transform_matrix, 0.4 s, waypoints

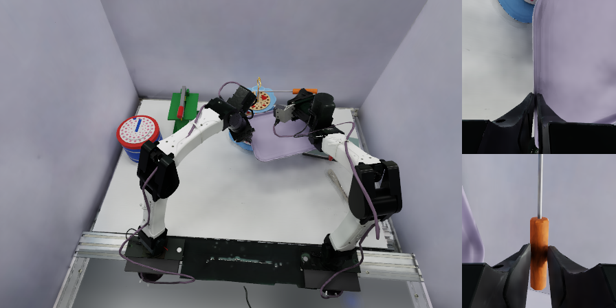R 534 -196 292, 92 35 -17, 11 17 98, 19. L 371 -3 205, 47 -27 -84, 29 -85 43, 4. Camera -194 35 921, 56 3 -83, 6 -100 1
right matrix: -0.369 0.112 0.923 0.534 0.921 0.175 0.347 -0.196 -0.123 0.978 -0.167 0.292; gripper: 0.019
left matrix: 0.837 0.286 0.467 0.371 0.444 -0.854 -0.272 -0.003 0.321 0.435 -0.842 0.205; gripper: 0.004

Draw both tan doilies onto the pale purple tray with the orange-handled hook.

right matrix: -0.356 0.059 0.933 0.531 0.887 0.337 0.317 -0.185 -0.296 0.940 -0.172 0.299; gripper: 0.000
left matrix: 0.846 0.286 0.450 0.370 0.431 -0.864 -0.261 -0.002 0.314 0.415 -0.854 0.199; gripper: 0.000
